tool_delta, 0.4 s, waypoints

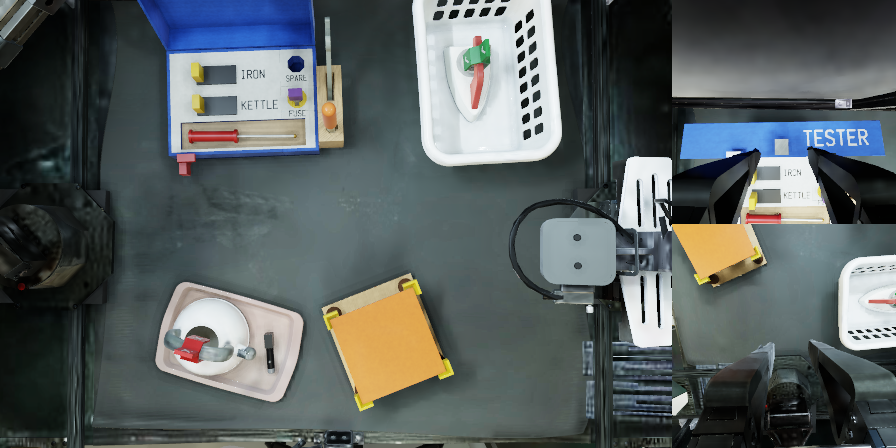R 228 514 -3, -27 96 0, -1 -1 100, 30. L -159 599 366, -1 94 33, 100 0 2, 40. Camera 857, -1 100 4, 100 1 0

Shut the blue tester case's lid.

R503499506500498500500 L501498497500501499501
